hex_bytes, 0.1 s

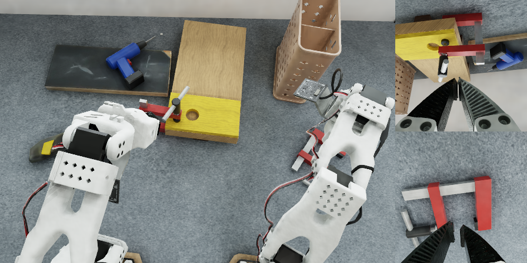R 263 504 225, 5 100 0, 61 -4 79, 4. L -68 404 208, 16 80 58, -97 1 25, 0. Camera 560, 5 91 42, 100 -5 0

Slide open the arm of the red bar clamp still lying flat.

7E780C81980D7FF7F4F3B800800800806800808FFF
